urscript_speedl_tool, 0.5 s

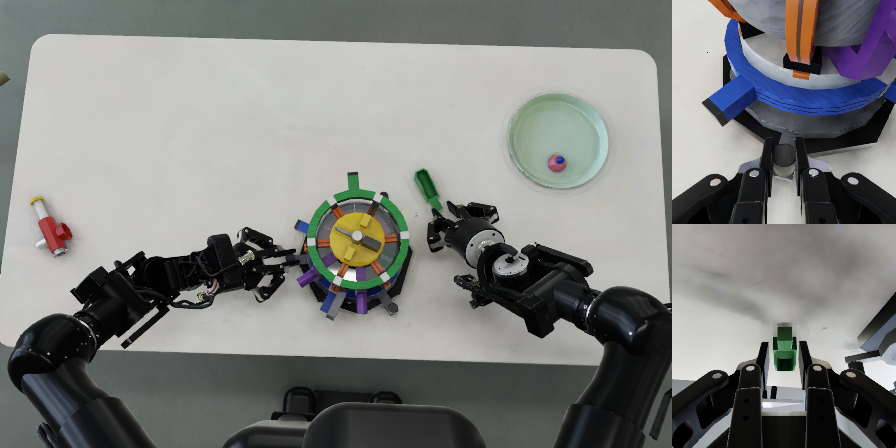R 197 1320 307, -29 77 57, -90 -1 -44, 28. L -83 1312 220, 77 59 25, 31 0 -95, 18. Camera 1358, 0 98 21, 100 0 0

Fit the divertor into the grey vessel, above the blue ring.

speedl(in_tool([0.000, 0.000, 0.040, 0.00, 0.00, 0.00]), a=5) # right
rq_move(170) # right
speedl(in_tool([0.000, 0.000, 0.000, 0.00, 0.00, 0.00]), a=5) # left
rq_move(203) # left
